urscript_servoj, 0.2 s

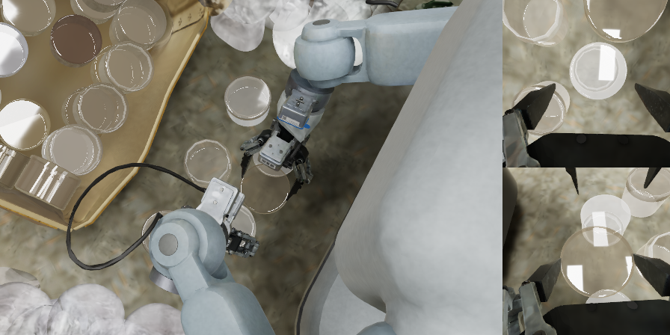R joints -80 71 7 96 -35 -5 -62, 201 10 82, -2 64 -77, 100 2 0, 92. L joints 75 -62 -3 -107 53 32 73, 229 114 93, 0 -21 -98, -100 -6 1, 100. Camera 130 189 1067, 11 -20 -97, -87 -49 0
servoj([-1.3915, 1.2400, 0.1254, 1.6797, -0.6148, -0.0959, -1.0745]) # right
rq_move(23) # right
servoj([1.3150, -1.0895, -0.0505, -1.8703, 0.9224, 0.5606, 1.2732]) # left
rq_move(3) # left

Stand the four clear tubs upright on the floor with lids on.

servoj([-1.2984, 1.2805, 0.1568, 1.6293, -0.5696, -0.1787, -1.0652]) # right
rq_move(73) # right
servoj([1.3202, -1.1310, -0.0485, -1.8703, 0.9961, 0.5420, 1.2995]) # left
rq_move(0) # left
